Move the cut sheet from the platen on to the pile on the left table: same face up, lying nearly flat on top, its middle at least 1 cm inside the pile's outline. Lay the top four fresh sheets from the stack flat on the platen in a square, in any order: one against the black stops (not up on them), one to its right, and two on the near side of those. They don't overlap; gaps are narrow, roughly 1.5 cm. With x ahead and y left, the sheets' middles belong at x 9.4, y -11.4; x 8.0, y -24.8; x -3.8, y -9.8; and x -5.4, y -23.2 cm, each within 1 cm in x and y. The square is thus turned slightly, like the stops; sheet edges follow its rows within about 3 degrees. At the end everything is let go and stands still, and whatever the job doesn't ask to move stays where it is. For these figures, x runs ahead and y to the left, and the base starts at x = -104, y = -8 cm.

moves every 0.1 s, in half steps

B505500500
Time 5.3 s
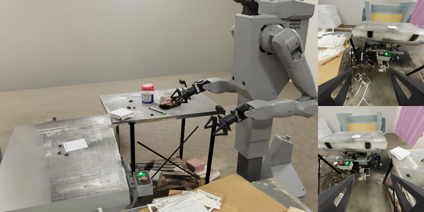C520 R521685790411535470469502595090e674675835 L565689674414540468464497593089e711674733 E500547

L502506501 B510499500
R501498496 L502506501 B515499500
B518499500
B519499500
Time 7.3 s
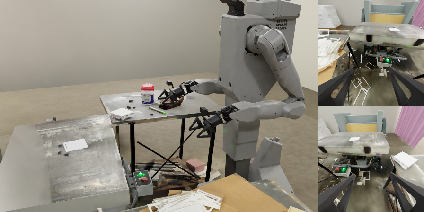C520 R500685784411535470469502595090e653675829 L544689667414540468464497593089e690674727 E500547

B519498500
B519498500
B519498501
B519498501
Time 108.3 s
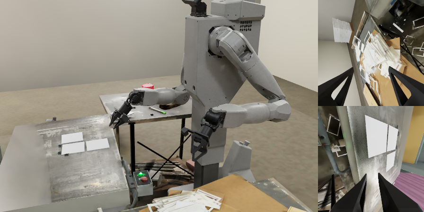C520 R431700712440576476425436485029e538683800 L537685594453561437516577562089e654665686 E500547

R498504571503500491505
R497506573503500491506
R495508579505502491500
R497506573506502489507
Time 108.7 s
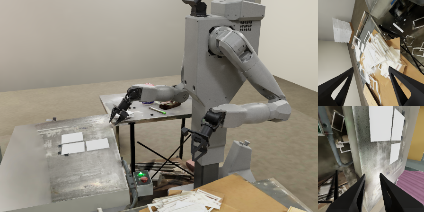C520 R430700726445581479420442484037e538682808 L537685595453561437516577562089e654665686 E500547

R500506572504500489505
R497504567503500491507
R500504559505500493505
R503504546504500495500
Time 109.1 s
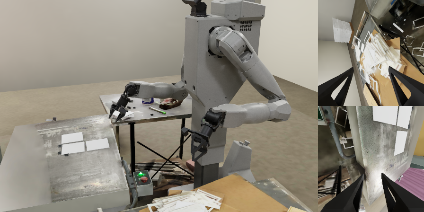C520 R428700739449584482417447484044e537681815 L537685595453561437516577562089e654665686 E500547

R504504525
R504506518501500496500
R503504520502500494500
R503504522
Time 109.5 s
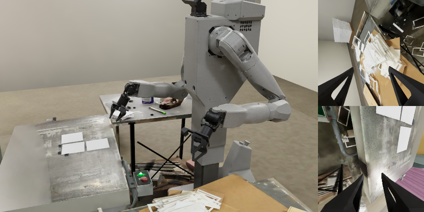C520 R429701742452586482415449484044e537681818 L537685595453561437516577562089e654665686 E500547

R500500523
R504502518501498496500
R505504515
R503502516
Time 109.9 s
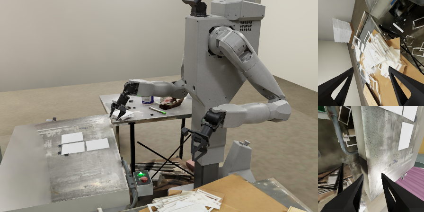C520 R428701746453587483415451483044e537680820 L537685595453561437516577562089e654665686 E500547

R502502518501500498500
R503504510
R502504505
R504502501
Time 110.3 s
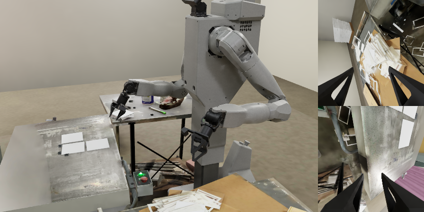C520 R428701748453587483415451484044e537680821 L537685595453561437516577562089e654665686 E500547

R504502501
R504502501
R504502501
R504502501
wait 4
R498500529502502494508
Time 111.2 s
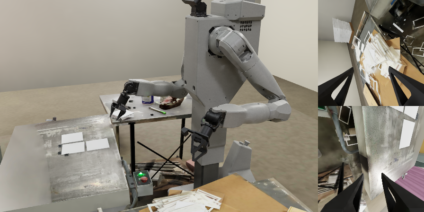C520 R429701748454587483414451483044e537680821 L537685595453561437516577562089e654665686 E500547

R494502557503502491508
R487500576505504491508
R491502578505502491505
R496504571503502491507
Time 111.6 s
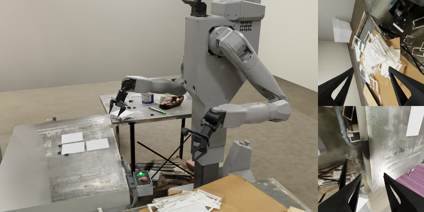C520 R427701763461591486410459484056e536678829 L537685595453561437516577562089e654665686 E500547

R496506571505502491505
R494506570505502491507
R494504570503502491505e488478551
R493504572503502491506e487474555
